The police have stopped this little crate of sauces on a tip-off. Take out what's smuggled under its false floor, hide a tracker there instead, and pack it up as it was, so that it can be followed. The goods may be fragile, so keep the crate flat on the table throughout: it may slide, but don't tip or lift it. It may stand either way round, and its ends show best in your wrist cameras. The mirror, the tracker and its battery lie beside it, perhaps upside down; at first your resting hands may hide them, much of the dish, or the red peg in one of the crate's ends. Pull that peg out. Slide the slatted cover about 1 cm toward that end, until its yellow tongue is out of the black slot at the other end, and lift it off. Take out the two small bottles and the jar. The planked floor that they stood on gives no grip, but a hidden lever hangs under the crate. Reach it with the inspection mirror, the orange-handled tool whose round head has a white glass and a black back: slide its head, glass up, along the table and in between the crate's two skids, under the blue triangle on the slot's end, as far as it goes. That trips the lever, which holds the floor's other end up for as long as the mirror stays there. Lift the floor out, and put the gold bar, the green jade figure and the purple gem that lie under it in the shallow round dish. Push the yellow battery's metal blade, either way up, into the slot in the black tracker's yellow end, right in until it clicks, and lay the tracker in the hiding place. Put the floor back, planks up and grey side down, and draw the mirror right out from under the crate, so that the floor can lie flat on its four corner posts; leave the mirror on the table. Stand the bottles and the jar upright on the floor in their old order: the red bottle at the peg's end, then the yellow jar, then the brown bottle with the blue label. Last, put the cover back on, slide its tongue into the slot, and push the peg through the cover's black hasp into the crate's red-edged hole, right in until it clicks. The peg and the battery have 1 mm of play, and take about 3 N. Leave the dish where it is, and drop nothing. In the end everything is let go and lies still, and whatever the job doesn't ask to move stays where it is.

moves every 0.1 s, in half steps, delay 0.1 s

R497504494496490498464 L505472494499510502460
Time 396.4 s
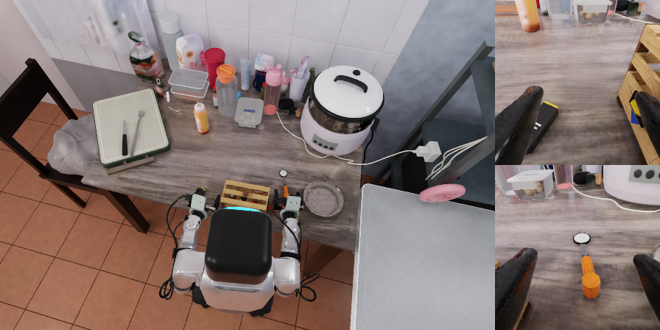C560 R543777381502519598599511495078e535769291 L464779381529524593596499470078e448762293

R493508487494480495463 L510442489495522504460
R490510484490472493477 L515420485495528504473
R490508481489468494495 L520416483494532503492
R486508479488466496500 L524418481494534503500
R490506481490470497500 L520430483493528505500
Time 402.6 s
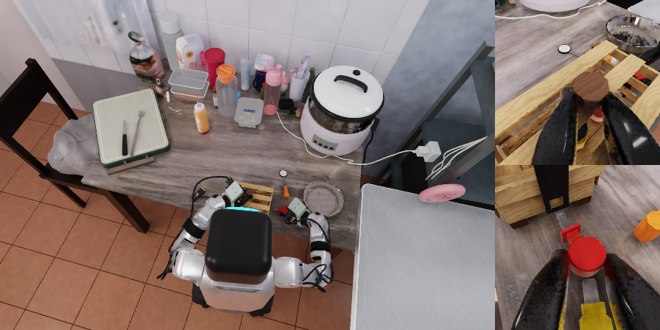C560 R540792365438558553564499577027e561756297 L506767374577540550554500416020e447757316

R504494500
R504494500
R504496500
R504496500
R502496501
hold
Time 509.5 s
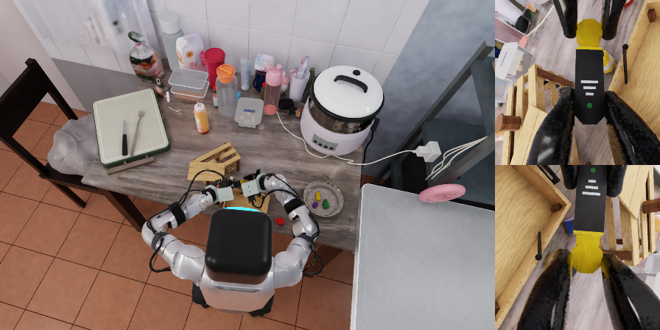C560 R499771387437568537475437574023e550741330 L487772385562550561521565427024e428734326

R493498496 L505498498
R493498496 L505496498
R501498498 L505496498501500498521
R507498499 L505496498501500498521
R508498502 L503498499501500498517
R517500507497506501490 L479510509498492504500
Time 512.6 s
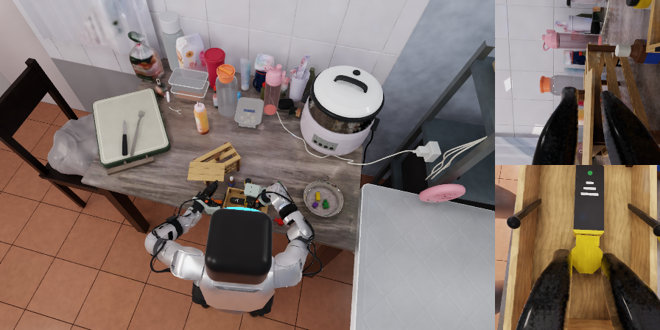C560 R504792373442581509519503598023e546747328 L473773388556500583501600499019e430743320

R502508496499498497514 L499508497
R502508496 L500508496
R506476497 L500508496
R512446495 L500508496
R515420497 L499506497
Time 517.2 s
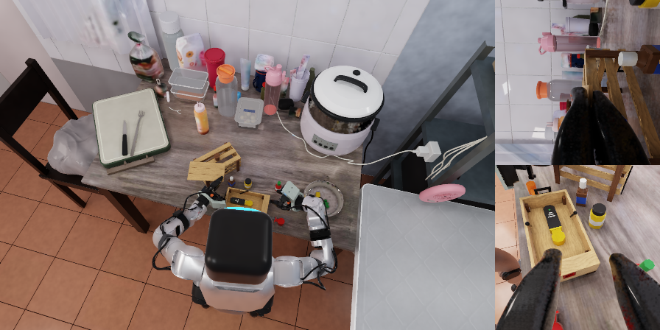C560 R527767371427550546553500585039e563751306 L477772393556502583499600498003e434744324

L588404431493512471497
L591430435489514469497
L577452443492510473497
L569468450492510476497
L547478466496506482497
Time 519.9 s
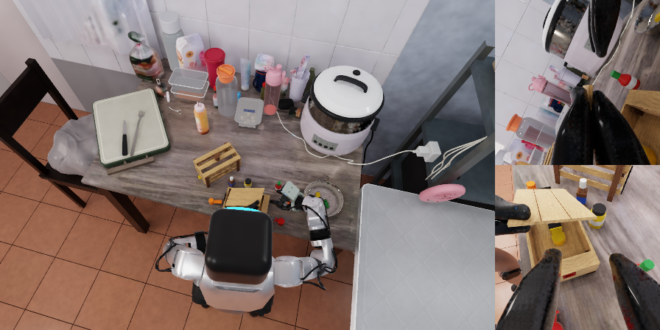C560 R527767371427550546553500585039e563751306 L514766364569491571536590476003e442755316

L502498496
hold
hold
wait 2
L498508499
L495518497
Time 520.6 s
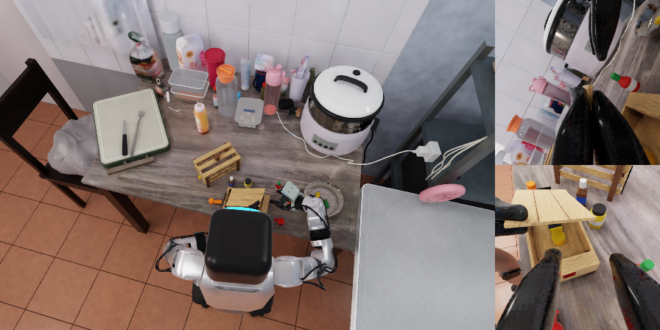C560 R527767371427550546553500585039e563751306 L514766363570490571537590476003e442755316

L494528499
L496532500
L497522501
L497514501
L497506505498500499497
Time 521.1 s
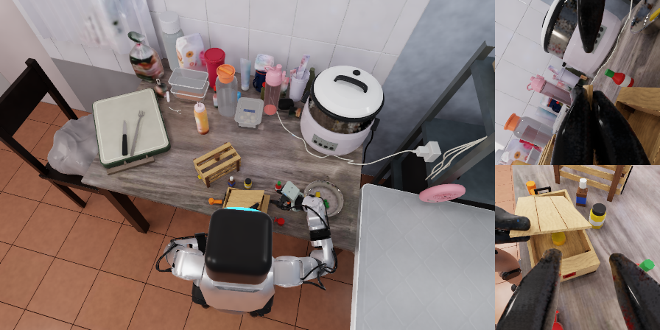C560 R527767371427550546553500585039e563751306 L514770363570490571537590477003e443756315

L498506512
L499504515
L499502520
L499506515504496500497
L499510511509494500497
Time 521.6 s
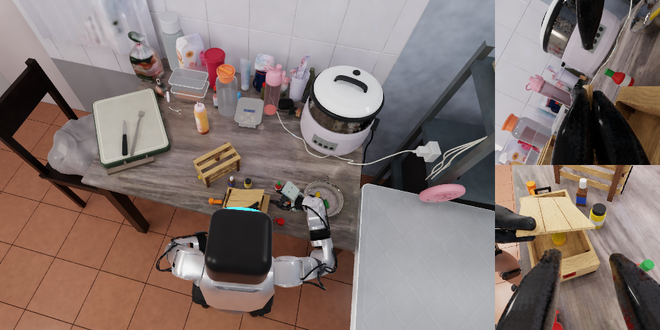C560 R527767371427550546553500585039e563751306 L514771364570490571537590476003e444756316

L497512505513492500497
L495512504515492501497
L495512504515492501497
L496514503515494501497
L495510504511496501497
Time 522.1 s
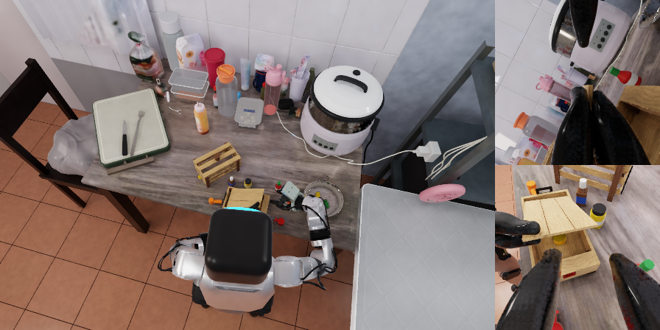C560 R527767371427550546553500585039e563751306 L514772365567483573540591485003e448758316

L494508503505498503497
L492508503
L493510501502498505497
L492512498503498506497
L490516497503498508497
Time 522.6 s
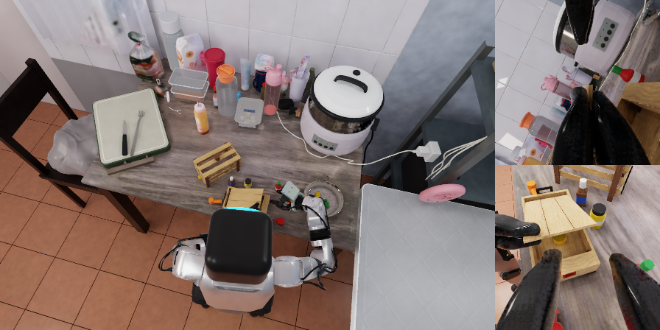C560 R527767371427550546553500585039e563751306 L514773365565479573540591490003e449758315

L492516498502498505516
L493516501500498504516
L494514503500498504512
L497508501
L484510483
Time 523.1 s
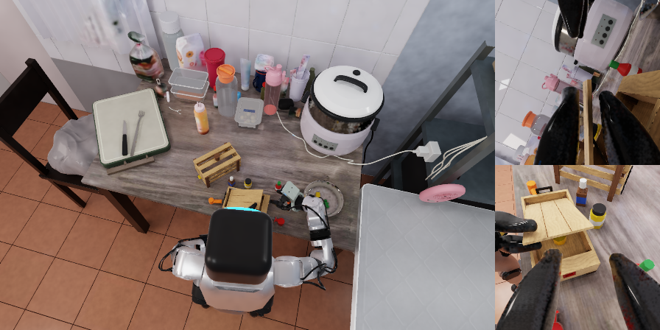C560 R527767371427550546553500585039e563751306 L513775365565480573537592492018e449758314

L469516465
L461516454
L464512456
L458492480485502503500
L451474503469504507500
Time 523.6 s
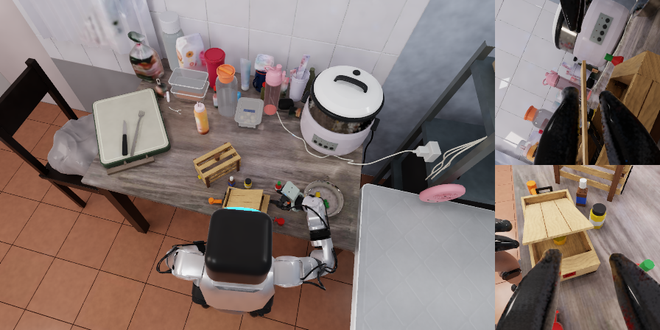C560 R527767371427550546553500585039e563751306 L506778358565481573537593491018e442757310

L444460520458506507500
L449456520455506504500
L449462520453504503520
L450468521453504503520
L449482523452504504511
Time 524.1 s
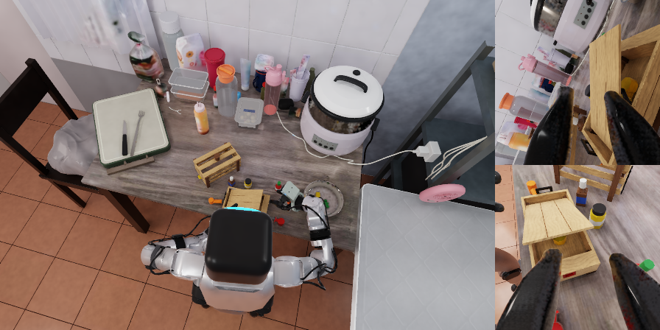C560 R527767371427550546553500585039e563751306 L493771361568508572529588463031e426745310

L447492524454504505500
L447502524454504505500
L448506525454504505500
L455512526454502505500
L456518529454502505500
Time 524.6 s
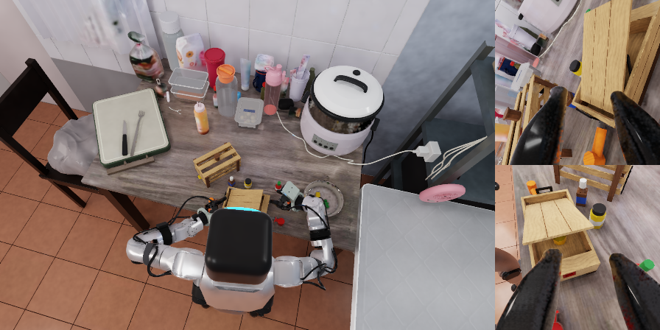C560 R527767371427550546553500585039e563751306 L482771365571535562521572434037e419732312

L463520528454500505500
L464522531455500508500
L466522530455500508500
L468524531455500508500
L471524530455498508500
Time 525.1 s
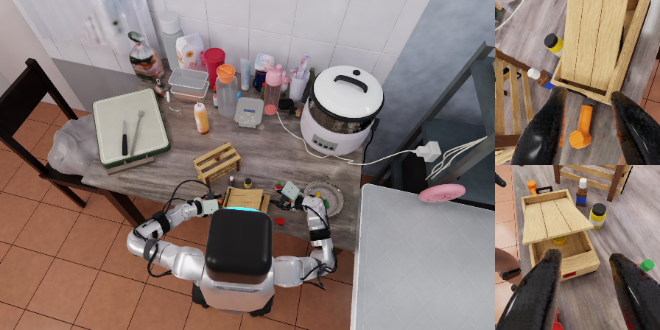C560 R527767371427550546553500585039e563751306 L477777369570557542514547413037e420729317

L472526528455498508500e523516533
L475518521469496507500e517512520
L476512524475494505500
L477506526477496506500
L480508526475496505500
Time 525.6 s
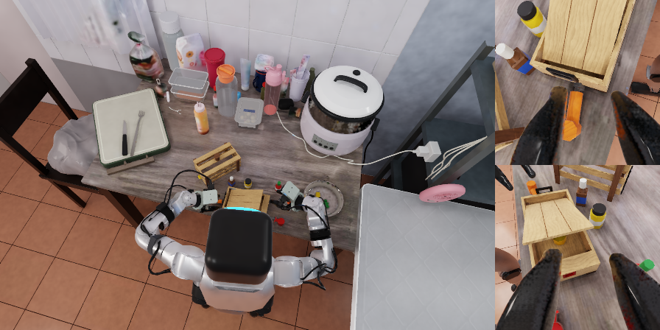C560 R527767371427550546553500585039e563751306 L475782371568570522509522403037e425732323

L479506518483494502500
L480504517483494502500
L484502518483496502500
L486502522481496501500
L481506519480496503500
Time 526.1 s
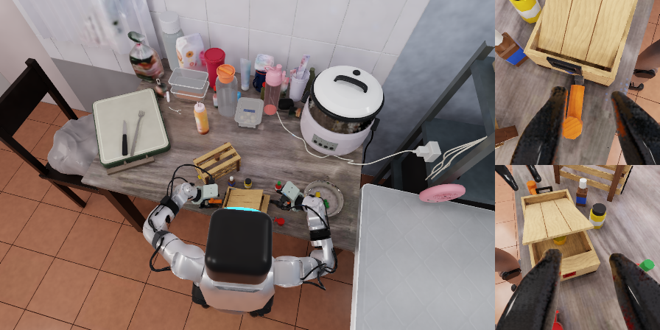C560 R527767371427550546553500585039e563751306 L474785373566574512507509401037e429733327

L484502518486496501500
L485496515493496501500
L486492513
L492488511
L493488512
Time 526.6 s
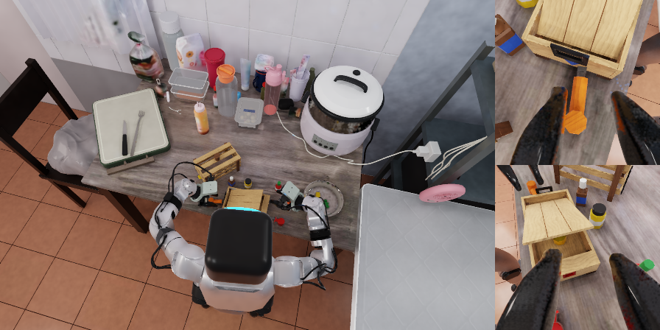C560 R527767371427550546553500585039e563751306 L472787374564577504507499400037e434734331

L493488512
L494490511
L496492507
L498494504
hold
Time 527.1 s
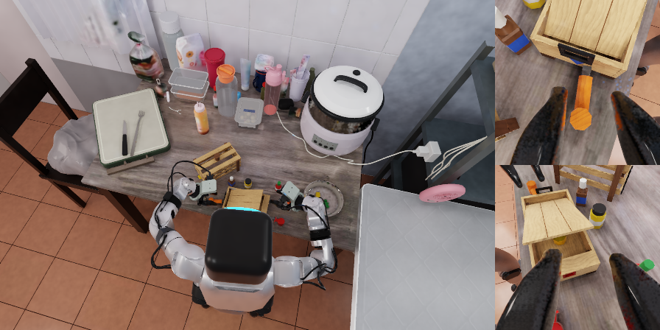C560 R527767371427550546553500585039e563751306 L471786376564577505508500400037e434733331

hold
hold
hold
R497502496511492492485
R494504495524486485485
R489504490534480479491
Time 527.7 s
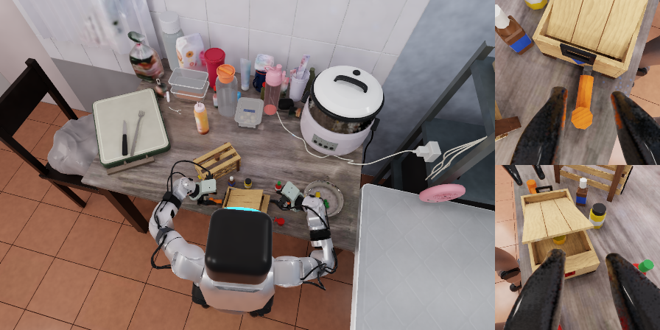C560 R527767370427551546552497585029e563751305 L471786376564576506509500400037e433733331

R487502491538478479500
R486500493539478478500
R488502493539480478500
R487502491539480478500
R487502491538478479500
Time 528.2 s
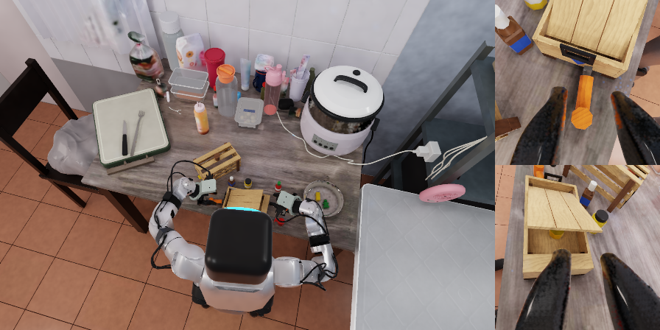C560 R525769368428549548536468587024e564752301 L471786376564576506509500400037e433733331

R487502491538478479500
R487504491536478478500
R489508490534480477500
R489506490536480478500
R489506490536480478500
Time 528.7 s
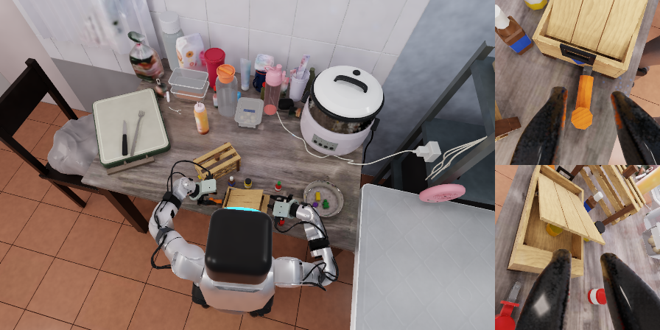C560 R523769366428547551516440578024e564753298 L471786376564576506509500400037e433733331

R489508490536478478500
R488508489536478478500
R489510487534480479500
R489510487534480479500
R489510487534480479500
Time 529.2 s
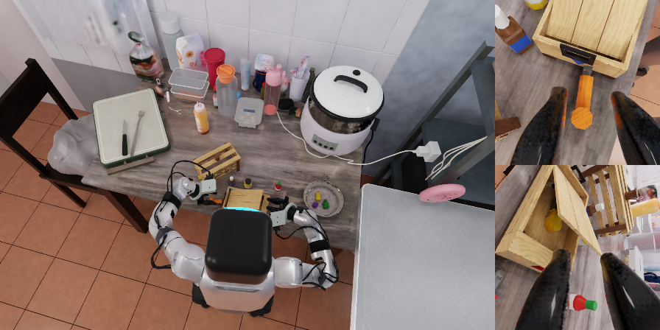C560 R521771364428545553494420560024e564753296 L471786376564576506509500400037e433733331

R489510487534478479500
R490510485534478479500
R489510487534480479500
R489510487534480479500
R489508492535480480500
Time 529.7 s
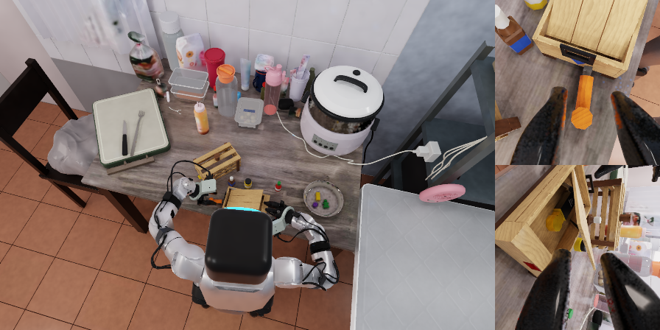C560 R519772362427543553472410535024e564753296 L471786376564576506509500400037e433733331

R482508491535480480500
R475512500525484486500
R471514507515490492500
R469514511508494497500
R475518509505496498500
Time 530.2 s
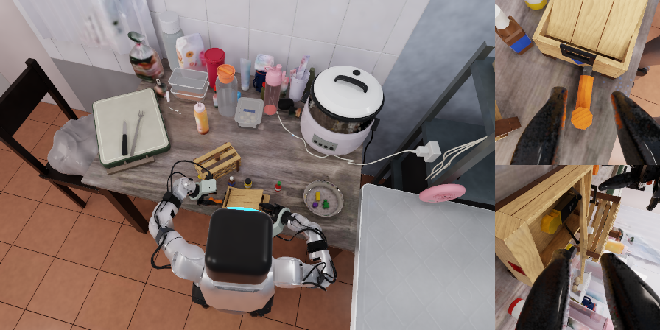C560 R514774362425541553459410512024e562755297 L471786376564576506509500400037e433733331

R480512508
R485510508
R485508508
R483508507
R486506504499500502475
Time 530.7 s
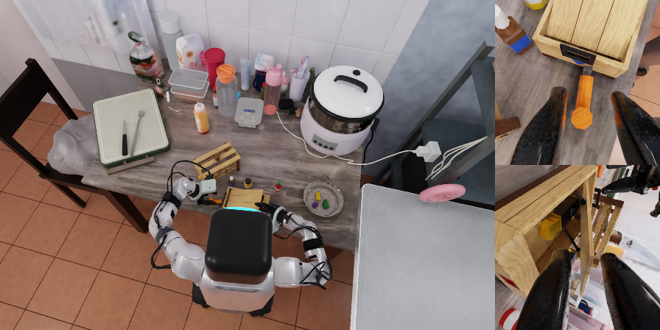C560 R511776364425541553457410509024e560757299 L471786376564576506509500400037e433733331

R490504502499500502475
R493502501499500502489
R496504500
R496502500
R496502500
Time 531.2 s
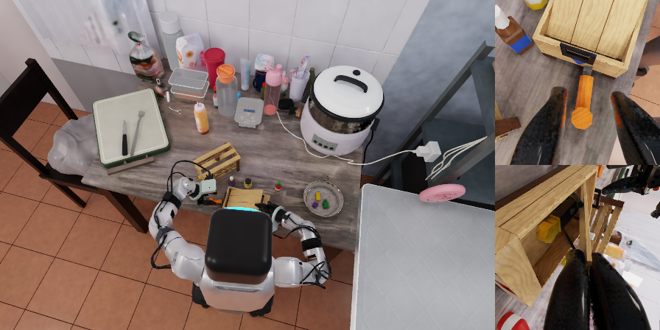C560 R510777365425540553457410509003e559757300 L471786376564576506509500400037e433733331

R496502498
R496502498
R501500498502498510497
R506500497503498520497
R505500496503498515497
R503496499504500509497
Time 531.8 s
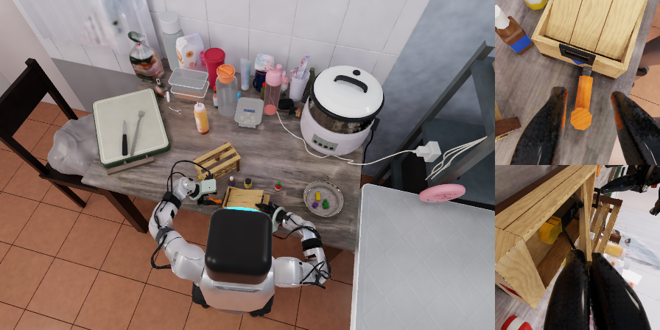C560 R511778365423536553463408509003e559757299 L471786376564576506509500400037e433733331

R500494500
R502496501
R503496499
R503496499
hold
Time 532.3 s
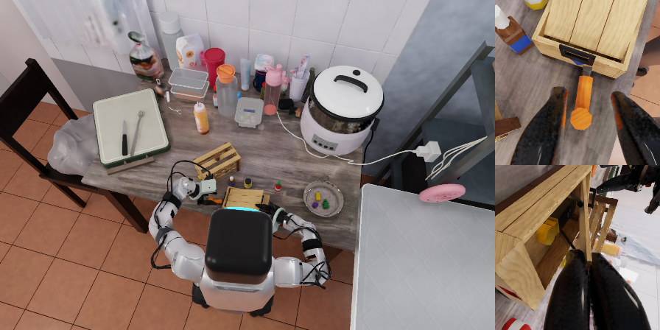C560 R511777365422534553465407508003e559757299 L471786376564576506509500400037e433733331

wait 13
R495500502
R492500503
R487500502
R484498505497500501497
R486498504
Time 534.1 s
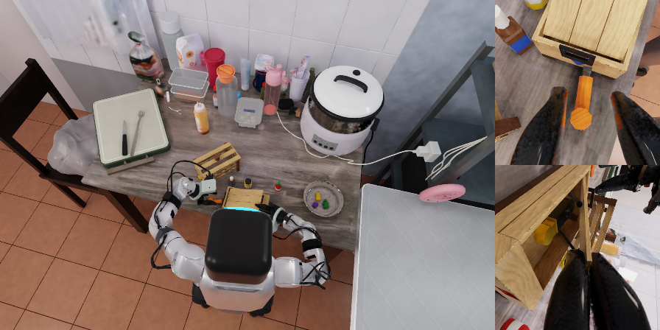C560 R510777365422533554465407508003e559758299 L471786376564576506509500400037e433733331

R492498503
R495500502
R495504502500500500497
R495502502
R495504502
R496502503500500500521
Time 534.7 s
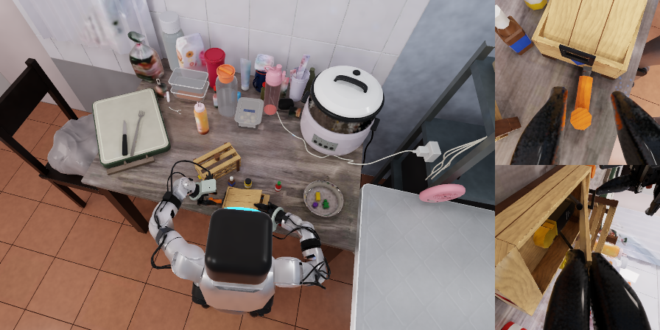C560 R509777365423534553464407508003e558758300 L471786376564576506509500400037e433733331

R496504503500500500521
R497502501500500500515
R497504501
R497502501
hold
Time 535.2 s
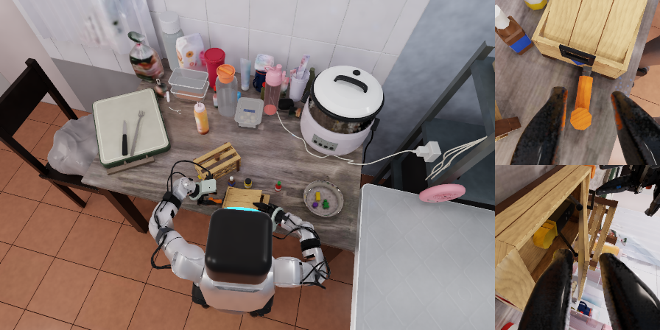C560 R509778365423534553464407508022e558758299 L471786376564576506509500400037e433733331

R515496490
R533490477
R544480469
R539470473
R528474481
R521454486501498503500
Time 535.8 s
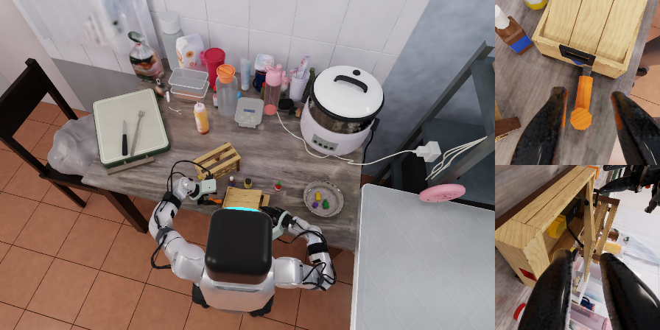C560 R516776360423536553463408509022e562755295 L471786376564576506509500400037e433733331

R516434486
R510446489
R503470495
R502490501
R504496500
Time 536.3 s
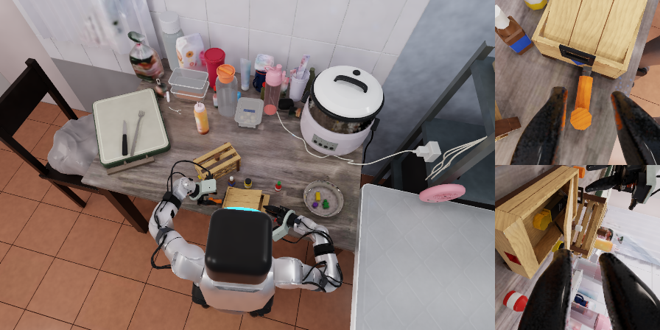C560 R518768358422535552463407508022e566751293 L471786376564576506509500400037e433733331

R504496500
R504496500
hold
hold
hold
